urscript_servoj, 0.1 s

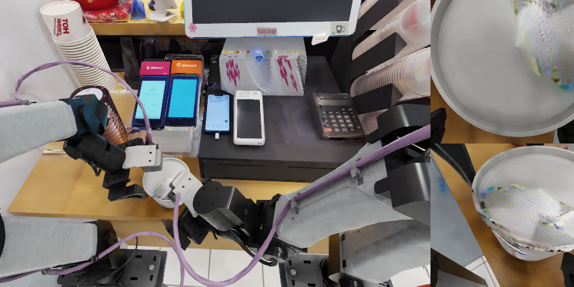R joints 75 87 17 38 12 12, 123 96 66, 41 74 -52, 85 -52 -6, 89. L joints 10 74 37 -52 25 94, 191 193 72, 9 -41 -91, -99 -12 -4, 89. Camera -83 -1 561, 62 4 -79, 3 -100 -2
servoj([1.3107, 1.5248, 0.2903, 0.6693, 0.2074, 0.2009]) # right
rq_move(1) # right
servoj([0.1800, 1.2833, 0.6413, -0.9128, 0.4322, 1.6342]) # left
rq_move(2) # left

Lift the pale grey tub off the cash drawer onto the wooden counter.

servoj([1.2926, 1.3293, 0.3107, 0.3698, 0.2996, 0.2205]) # right
servoj([0.3190, 1.1789, 0.7671, -1.1496, 0.3699, 1.5379]) # left
rq_move(0) # left
